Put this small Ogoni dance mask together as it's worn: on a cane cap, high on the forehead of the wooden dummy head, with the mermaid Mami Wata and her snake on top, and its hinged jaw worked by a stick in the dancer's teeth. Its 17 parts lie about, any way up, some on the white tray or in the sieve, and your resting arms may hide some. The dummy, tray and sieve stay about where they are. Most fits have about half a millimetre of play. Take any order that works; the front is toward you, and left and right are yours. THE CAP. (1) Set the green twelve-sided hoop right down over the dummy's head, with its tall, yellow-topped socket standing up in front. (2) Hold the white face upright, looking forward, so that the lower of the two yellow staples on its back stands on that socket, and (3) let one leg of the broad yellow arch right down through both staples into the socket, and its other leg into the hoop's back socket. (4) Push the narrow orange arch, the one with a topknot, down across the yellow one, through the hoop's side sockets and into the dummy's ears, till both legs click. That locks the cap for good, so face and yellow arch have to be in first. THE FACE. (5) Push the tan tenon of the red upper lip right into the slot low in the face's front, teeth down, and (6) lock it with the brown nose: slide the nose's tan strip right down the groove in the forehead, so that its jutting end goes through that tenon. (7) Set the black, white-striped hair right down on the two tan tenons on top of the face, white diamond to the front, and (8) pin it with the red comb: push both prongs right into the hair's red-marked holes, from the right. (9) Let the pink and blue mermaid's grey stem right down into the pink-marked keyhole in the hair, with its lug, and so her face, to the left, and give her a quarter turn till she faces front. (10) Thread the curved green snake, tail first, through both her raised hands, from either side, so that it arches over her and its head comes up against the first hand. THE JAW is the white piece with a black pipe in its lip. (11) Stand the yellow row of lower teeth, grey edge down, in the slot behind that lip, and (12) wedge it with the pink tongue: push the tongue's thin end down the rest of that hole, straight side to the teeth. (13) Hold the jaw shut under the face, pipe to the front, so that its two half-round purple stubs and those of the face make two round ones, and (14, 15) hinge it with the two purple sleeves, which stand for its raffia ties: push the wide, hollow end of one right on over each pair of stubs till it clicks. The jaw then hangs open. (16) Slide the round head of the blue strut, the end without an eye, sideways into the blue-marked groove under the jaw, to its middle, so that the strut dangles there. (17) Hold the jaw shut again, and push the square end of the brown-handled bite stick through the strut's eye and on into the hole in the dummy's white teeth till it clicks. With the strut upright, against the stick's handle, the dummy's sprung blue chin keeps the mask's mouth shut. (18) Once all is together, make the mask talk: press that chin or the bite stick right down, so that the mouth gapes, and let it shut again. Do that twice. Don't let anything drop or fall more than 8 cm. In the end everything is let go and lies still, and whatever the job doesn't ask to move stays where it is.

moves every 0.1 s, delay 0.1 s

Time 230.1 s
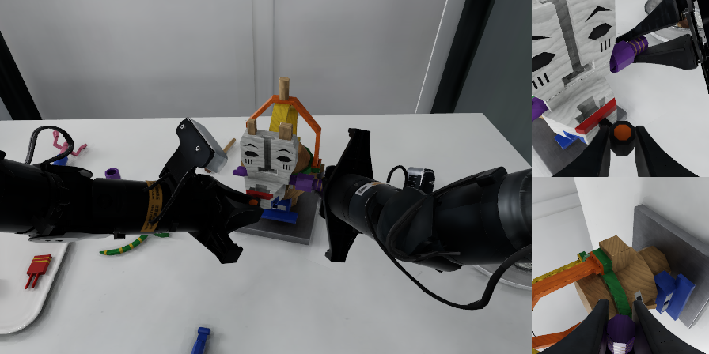C540 R520583349476546585480584449015 L497586333579543543547503412017

R491499501
R500500500500500500490
hold
hold
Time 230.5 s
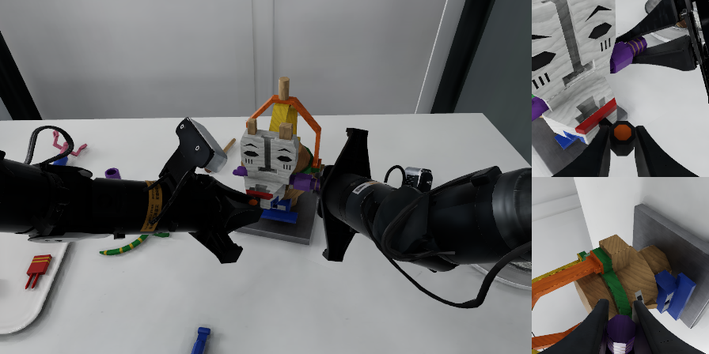C540 R520583349476547585480583449015 L497586333579543543547503412017

hold
hold
hold
hold
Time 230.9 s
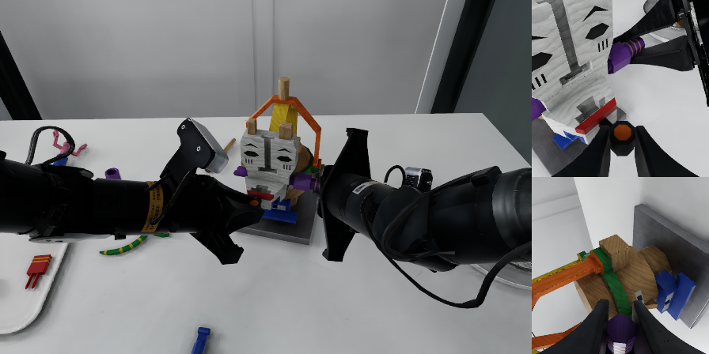C540 R520583349476546585480583449015 L498586332579543543546503411017

R497499500501498499490
R494499500502496499490
R494499501502497499490
R494499501
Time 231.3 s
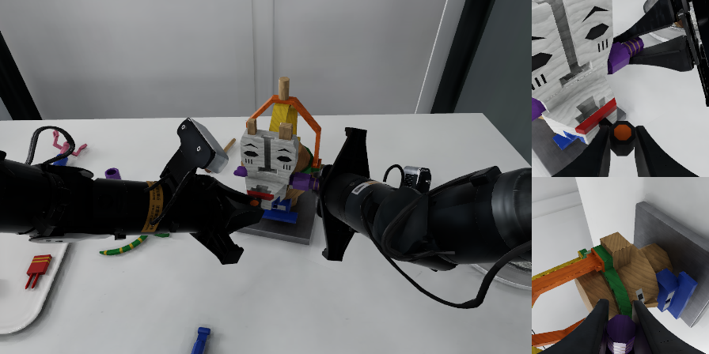C540 R519582349475546585481584449015 L498586332579543543546503411017

R494499500
R493499500
R492499500
R492499500
